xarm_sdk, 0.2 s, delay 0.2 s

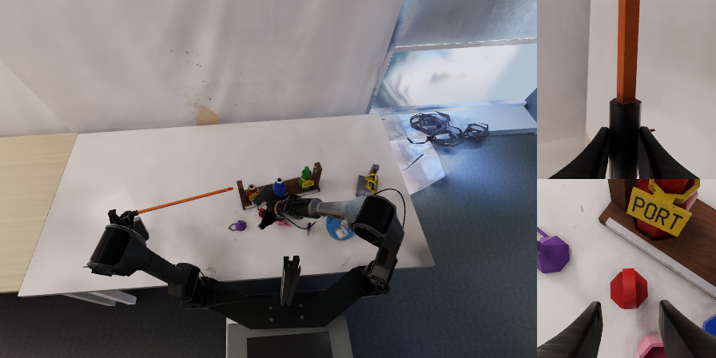R 252 39 76, 34 36 -87, 73 -68 1, 41. L 250 536 119, 90 8 -43, -43 -10 -90, 20. Camera -183 39 1031, 52 -1 -86, -6 -100 -3
right.set_servo_cartesian([251.6, 38.8, 76.4, 179.5, -30.0, 47.5])
right.set_gripper_position(354)
left.set_servo_cartesian([250.2, 536.4, 118.8, -115.8, -2.8, -83.3])
left.set_gripper_position(175)

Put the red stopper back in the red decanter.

right.set_servo_cartesian([258.6, 46.0, 62.2, 179.5, -30.0, 47.8])
right.set_gripper_position(346)
left.set_servo_cartesian([250.3, 536.6, 119.0, -115.8, -2.8, -83.2])
left.set_gripper_position(0)
